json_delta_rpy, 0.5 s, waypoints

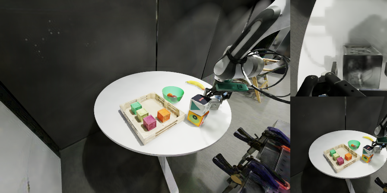R 475 -183 35, 0 0 -100, 72 70 0, 80. Camera 277 484 476, 69 -45 -57, -57 -82 -4

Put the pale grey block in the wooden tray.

{"arm": {"position": {"x": -1.8, "y": 0.0, "z": -1.8}, "grip": 0.86}}
